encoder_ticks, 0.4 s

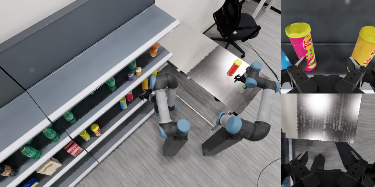R joints -204 -117 115 -88 -91 18, 326 -254 573, 1 -1 -100, -67 -74 0, 85. L joints -169 -26 132 -252 -62 -18, 457 590 196, 63 59 -49, 68 -73 0, 85. Camera -520 608 2080, 46 0 -89, -1 -100 0
-277,711,3358,1043,1017,2247,85,123,1751,3548,-815,1340,1848,85

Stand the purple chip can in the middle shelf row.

-277,711,3358,1043,1017,2247,85,363,1760,3559,-878,1137,1983,85
